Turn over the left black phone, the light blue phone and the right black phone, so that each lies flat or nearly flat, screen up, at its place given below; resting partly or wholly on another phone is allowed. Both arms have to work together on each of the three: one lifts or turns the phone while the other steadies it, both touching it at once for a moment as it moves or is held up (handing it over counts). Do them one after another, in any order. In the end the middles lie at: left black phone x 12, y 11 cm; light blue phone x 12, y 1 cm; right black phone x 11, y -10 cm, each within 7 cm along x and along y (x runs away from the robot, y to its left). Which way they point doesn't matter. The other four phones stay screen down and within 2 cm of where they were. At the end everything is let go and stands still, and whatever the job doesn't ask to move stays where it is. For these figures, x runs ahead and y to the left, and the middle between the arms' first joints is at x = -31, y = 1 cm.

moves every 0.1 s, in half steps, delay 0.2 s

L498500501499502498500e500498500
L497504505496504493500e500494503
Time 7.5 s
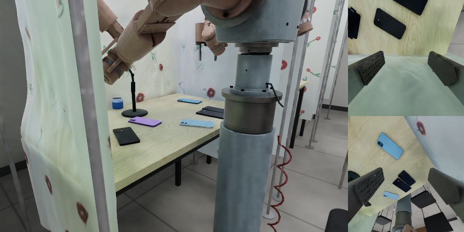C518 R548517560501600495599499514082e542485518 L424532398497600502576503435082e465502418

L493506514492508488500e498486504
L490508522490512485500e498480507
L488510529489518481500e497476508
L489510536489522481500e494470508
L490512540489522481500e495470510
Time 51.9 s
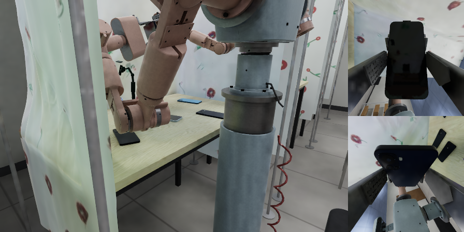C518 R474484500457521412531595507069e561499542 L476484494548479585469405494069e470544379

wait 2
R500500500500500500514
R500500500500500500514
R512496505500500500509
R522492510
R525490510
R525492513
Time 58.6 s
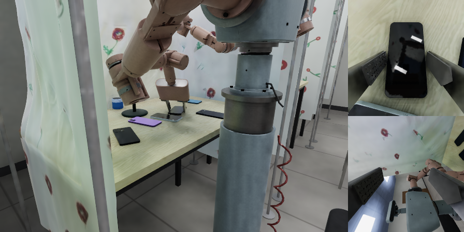C518 R483460508456500410517598492084e563498545 L504577515515583554597499474078e460512409

L503390476493488495500e467434521
L509396447485478492500e470430521
L507398435483478493500
L509400434483476493500
L508440464490488498500
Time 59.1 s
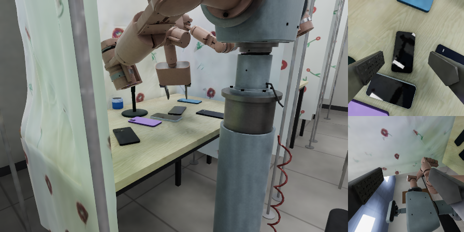C518 R483460508456500410517598492084e563498545 L503554505511588546599493490084e455501412

L505478493e495478507
Le494490500
hold
hold
hold
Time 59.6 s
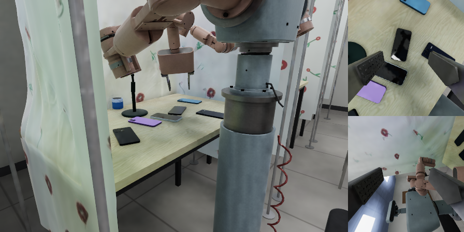C518 R483460508456500410517598492084e563498545 L506546500511590543599491494083e453494414

L492504494499498498500e496508495
L468514475494492500500e490526482
L434526452489486499500e482548468
L406542426482480497500e476570449
L383556397477474499500e476584433
L374568371475472498500e480594419
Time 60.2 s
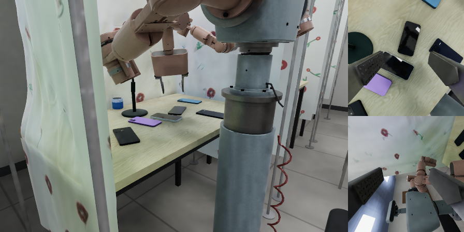C518 R483460508456500410517598492083e563498545 L493551492507593537599491505083e451503407

L371576347469470498500e488596410
L378578330466468498500e493588407
L397570327466470498500e500578409
L417560339470474499500e505564418
L442544370476480500500e506546434
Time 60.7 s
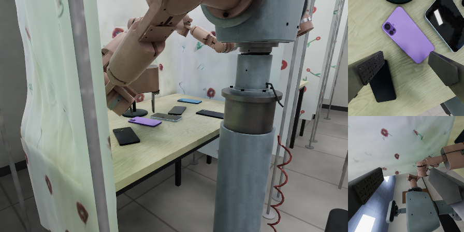C518 R483460508456500410517598492083e563498545 L464567457501599514595495530083e447522390

L469526419484488500500e504526459
L489510467494494500500e502510485
L499502493
hold
hold
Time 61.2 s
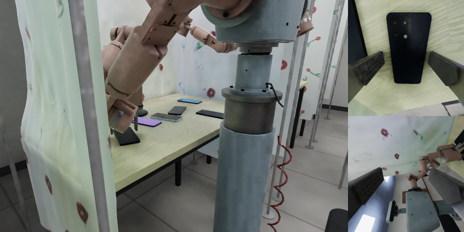C518 R483460508456500410517598492083e563498545 L453574434500600499591501542083e448531377

hold
L505504503
L510508505
L507514502
L503518500
L502518499
L500514500
L500508500
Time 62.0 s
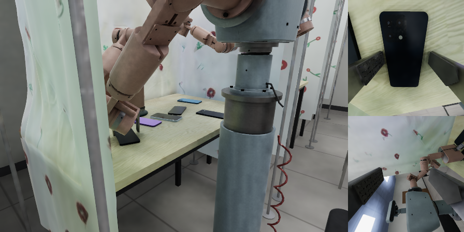C518 R483460508456500410517598492083e563498545 L454577435500600501591500542083e449532377

L500500500
L500500500
L500516494
L500506497
L500500497
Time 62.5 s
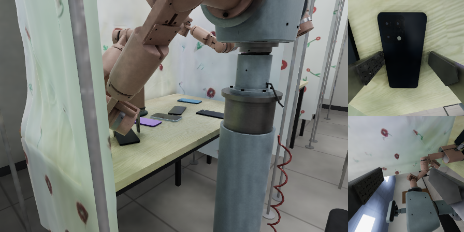C518 R483460508456500410517598492083e563498545 L455577436500600501591500542083e449532377

hold
L502486499
L500472500
L500480500
L500492503
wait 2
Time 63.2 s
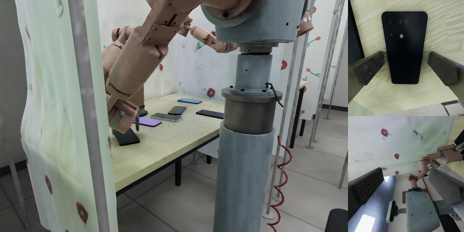C518 R483460508456500410517598492083e563498545 L454575434500600499591501542083e449532378

hold
L496504495
L492508488
L494508490
L496512495
L499516498
L499518498
L500514500
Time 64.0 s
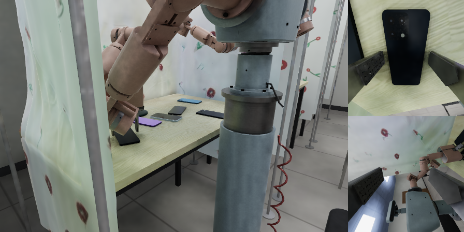C518 R483460508456500410517598492083e563498545 L454576434500600501591500542083e448532376

L500510500
L500506500
L499504498e513508502
L499504498e513508502
L502504499
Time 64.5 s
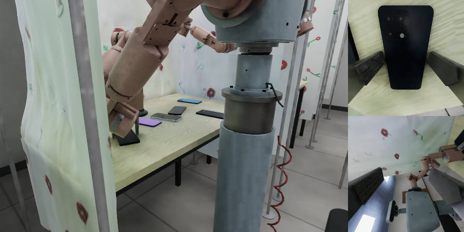C518 R483460508456500410517598492083e563498545 L453579433500600500591500542083e449533375

L500504500
L500504500
L500500500
hold
hold
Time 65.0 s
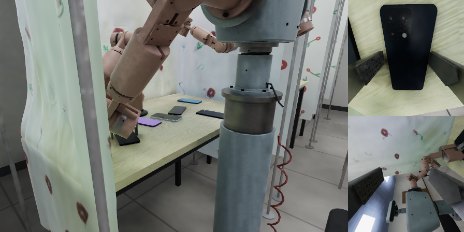C518 R483460508456500410517598492083e563498545 L453579433500600500591500541083e450534375

hold
L500500500500500500460
L500500500500500500460
L500500500500500500460
L500500500500500500460
L500454500500500500460
L500408500
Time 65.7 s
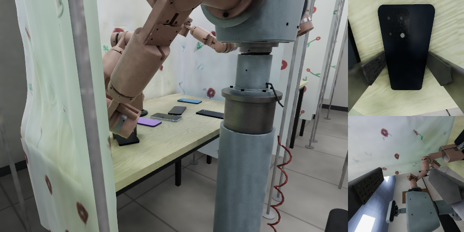C518 R483460508456500410517598492083e563498545 L453579433500600501591500542073e450534375

L498432504
L500478506
hold
hold
hold
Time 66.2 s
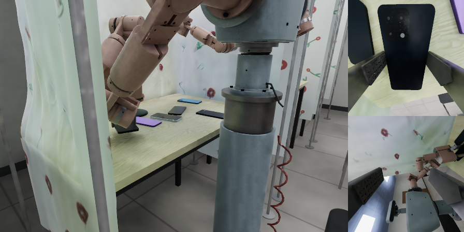C518 R483460508456500410517598492083e563498545 L453568433500600501591500542073e448530380

L505492512506500495490e497498500
L517468544521498484490e494496500
L527432583542496472490e490492501
L534390609559496464490e486492499
L532348616569494461490e484490500
L524318604574496460490e484490500
L513312579569496463490e487490501
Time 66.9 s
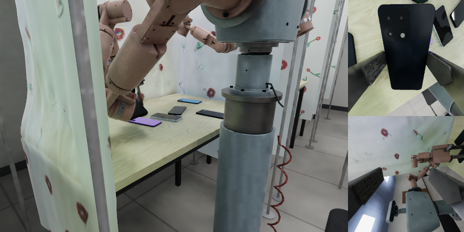C518 R483460508456500410517598492083e563498545 L460551451521592532586467538073e447529380

L504338550556496472490e490492504
L500394524534498484490e493494504
L499456508513500494490e497496503
L500490503
hold
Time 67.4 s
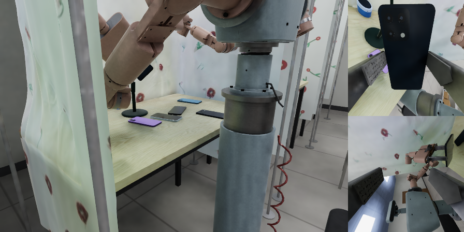C518 R483460508456500410517598492083e563498545 L463515466539560570573433517073e445528381

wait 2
L501490510502496493490e504502502
L503468534507486475490e514508507
L503438561514474453490e526516512
L499416578518466436490e537522515
L487404583519464425490e543524518
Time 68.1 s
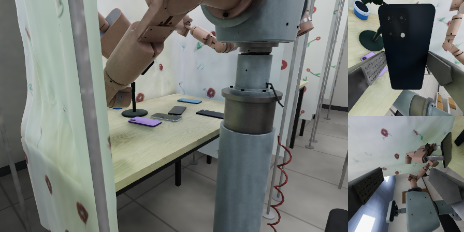C518 R483460508456500410517598492083e563498545 L463509471541552575562424519073e446528382

L471402576521468421490e546524519
L461414561519472428490e544522517
L460434543514478440490e537516512
L474460525510488462490e524510509
L489486509504496486490e510504502
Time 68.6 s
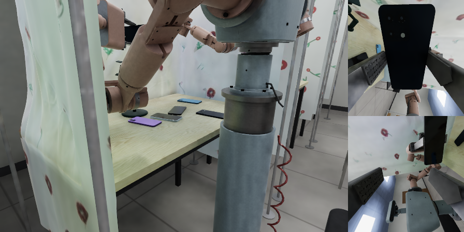C518 R483460508456500410517598492083e563498545 L456486489536511592496401514073e455533386

hold
hold
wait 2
R493508495502504499500e502510496
R478530484505510496500e502530485
R461556473505518493500e505556469
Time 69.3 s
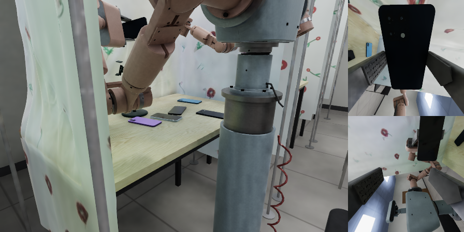C518 R482461508455501411517598492083e563501543 L454483492534505594484402511073e458534386

R448574465506526492500e509576455
R446578462506532495500e515588444
R453566467506536498500e520590438
R462552478503538500500e524584434
R473534487501534504500e524574436
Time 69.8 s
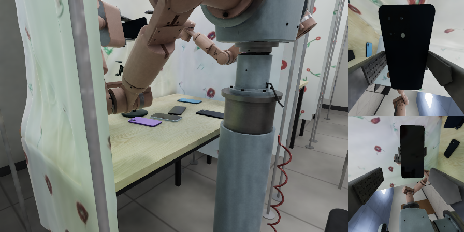C518 R471476501437509423522597494083e565514535 L454483492534505594484402511073e458534386

R483520493500528506500e522556446
R492508497500518506500e515536466
R499504498500506503500e508516485
hold
hold
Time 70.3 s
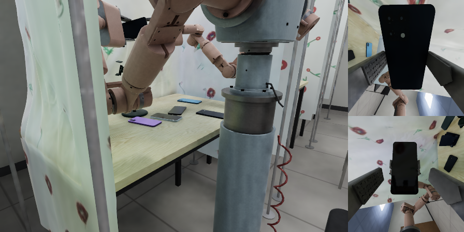C518 R466483499420508440517598490083e570528523 L454483492534505594484402511073e458534386

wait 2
R492498491e492500488
R479496470499502498500e478496466
R477494464e476496460
R487494479e486496478
R498498494
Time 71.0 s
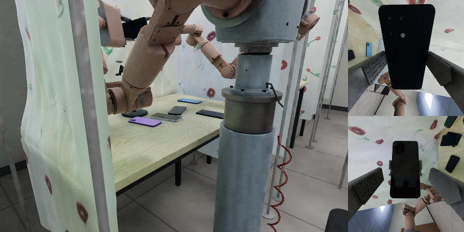C518 R463482496420508441517598489083e568528520 L454483492534505594484402511073e458534386

hold
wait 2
R496502490e495500488
R488504471e487502467
R487502467e486500459
R493500480e492500478
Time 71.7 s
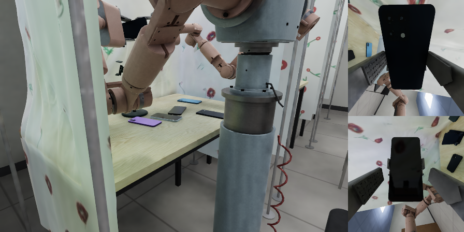C518 R461482493420508441517598489083e566528516 L454483492534505594484402511073e458534386

R498500494
hold
hold
hold
R500500500502502499460
R500500500502502499460
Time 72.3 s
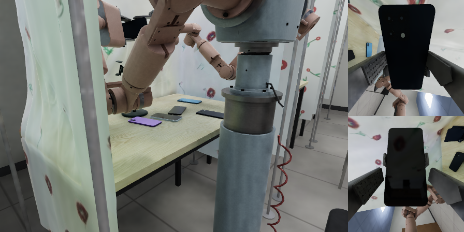C518 R460482489420507440517598489083e564528511 L454483492534505594484402511073e458534386

R500500500500500500460
R500500500500500500460
R502500499500500500460
hold
hold
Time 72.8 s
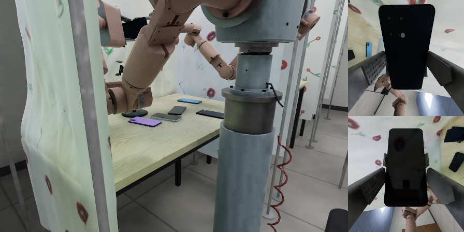C518 R460482489420508441517598489072e564528511 L454483492534505594484402511073e458534386

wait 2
L499500498500500500514
L499500498500500500511
L495500488500500500507
L493500477e474504464
L492498473e472506458
L485502471
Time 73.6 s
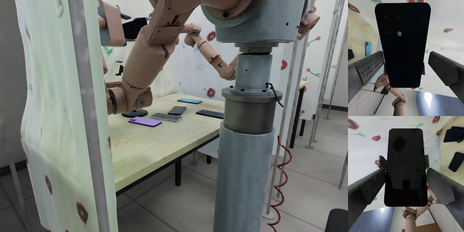C518 R460482489420508441518598489072e564528511 L454482490535504594484402510084e457534386

L491502484
L487458485509500492500
L477414480518500484500
L472396477521500482500
L473394476521500482500e477482504
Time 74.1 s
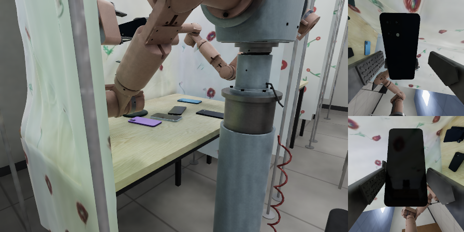C518 R460482489420508441518598489072e564528511 L450475484534497594478403505083e453534381

L485436486515500490500e485490498
L495482497
hold
hold
hold
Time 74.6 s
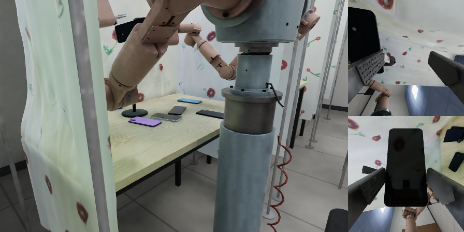C518 R460482489420508441518598489072e564528511 L446459481533484593470405494083e450532382

R498504494503498500490e500498500
R492520473509496498490e497498497
R485544444517492493490e496496495
R484566418528488489490e493492495
R485584398535484488490e491490492
R491604386542482487490e489488491
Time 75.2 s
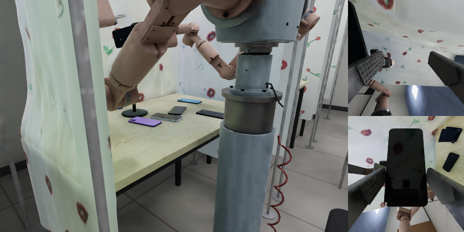C518 R458489482422517439522598499072e564528511 L446459481533484593470405494083e450532382

R498624385550480488490e489488491
R507638393559478488490e488486492
R519648406563478490490e488484492
R526652427567476495490e489486494
R529652451570474498490e489484496
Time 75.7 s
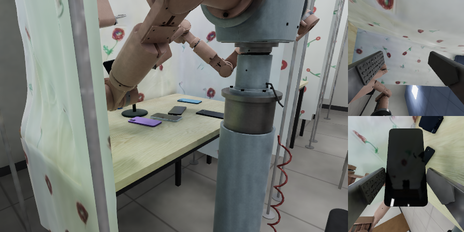C518 R458520454437552442529585545072e561525509 L446459481533484593470405494083e450532382

R529644475572476501490e487482498
R526630499571476505490e489484499
R522612516566476506490e490484501
R515594529561478505490e490484501
R509574535553480506490e490486501
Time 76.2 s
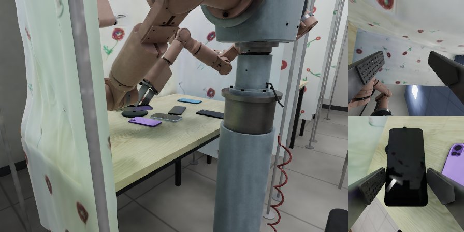C518 R466561447447582476512535593072e559521508 L446459481533484593470405494083e450532382

R503554534543484507490e494490502
R502534527532488506490e496492501
R500518516520492504490e497496503
R499506508507498502490e498498501
hold
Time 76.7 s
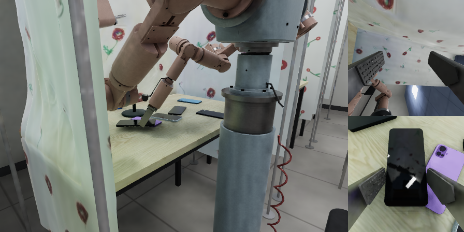C518 R468574455445584498498501600072e557518509 L446459481533484593470405494083e450532382

hold
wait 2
R500508500
R500516500
R500516500
R502512499
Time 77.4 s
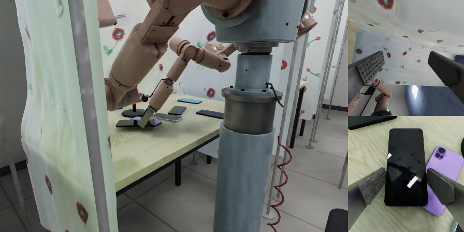C518 R467574455444583499498500600072e557518509 L446459481533484593470405494083e450532382

R500506500
R500504500
hold
R500504500
R500504500
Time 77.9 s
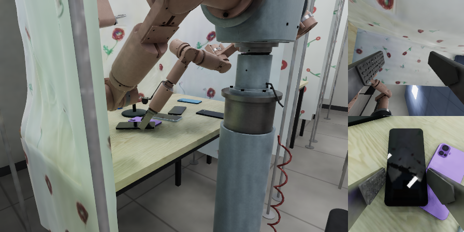C518 R467576454444583498498500600072e558519508 L446459481533484593470405494083e450532382

R500504500
R500504500
R502504499
R503506500
R503506500
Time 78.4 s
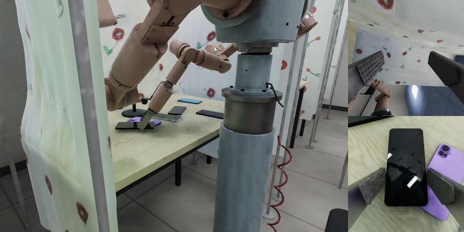C518 R466576454444583498497500600072e558519508 L446459481533484593470405494083e450532382

R503506500
R503508500
R503508500
R500500500
R500500500500500500490
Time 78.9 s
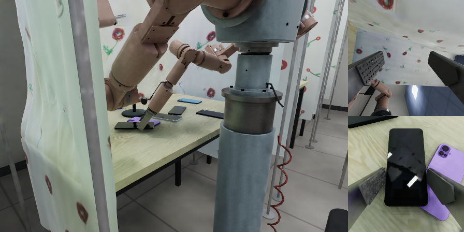C518 R466576454443582498496500600072e558519508 L446459481533484593470405494083e450532382

R503500500
hold
hold
R501500502
hold
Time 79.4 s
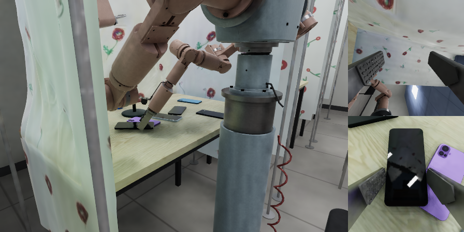C518 R466576454443582498496500600072e558519508 L446459481533484593470405494083e450532382

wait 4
R500498500500500500514
R500496500500500500511
R500452500500500500507
R500406500
R512388516
R526390533
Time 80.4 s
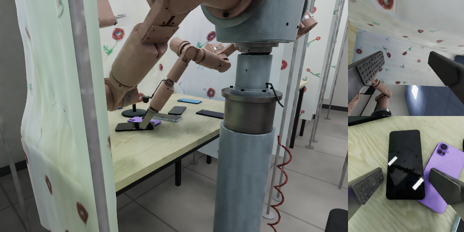C518 R468569455445583499498499600084e556516510 L446460481533484593470405494083e450532382

R532396546
R532396546
R518438527
R504480510e496480517
Re497490508
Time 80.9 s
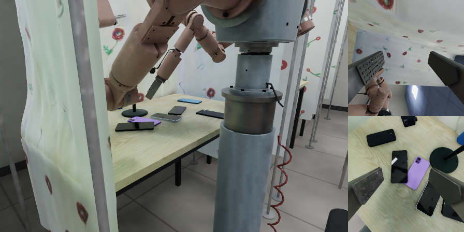C518 R474545462444583498497500600084e553507517 L446460481533484593470405494083e450532382

R497496500
hold
hold
hold
hold
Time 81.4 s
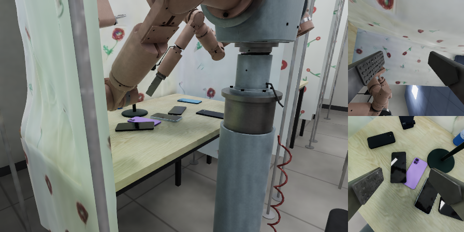C518 R475544463444583498498500600084e552505519 L446460481533484593470405494083e450532382

hold
hold
hold
hold
hold
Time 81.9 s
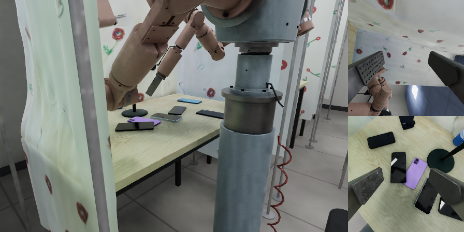C518 R474544463444583498497500600084e552505519 L446460481533484593470405494083e450532382

hold
hold
hold
hold
hold
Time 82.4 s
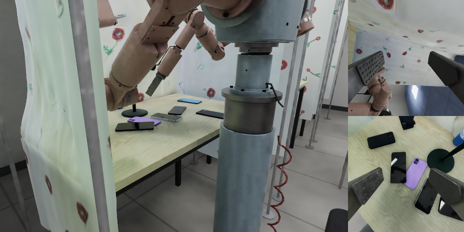C518 R474544463444583498497500600084e552505519 L446460481533484593470405494083e450532382

done
